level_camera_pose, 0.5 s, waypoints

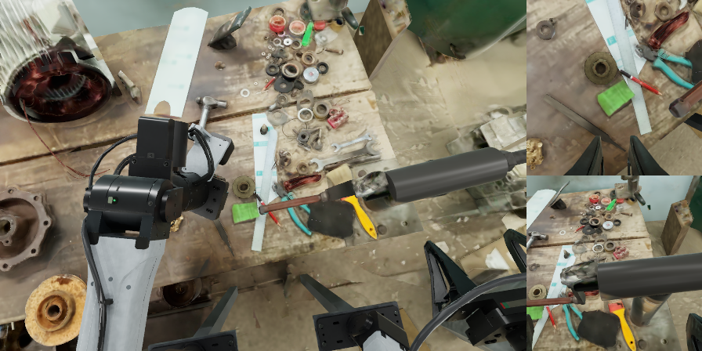R 246 341 -7, -13 55 82, 99 3 14, 98. L -88 532 99, 28 93 23, 91 -18 -38, 19. Camera 757, 0 97 23, 100 0 0
R561585248487555582599503514098 L478633275528593523591482462019

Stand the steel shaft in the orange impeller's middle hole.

L524655300555582513556475421018
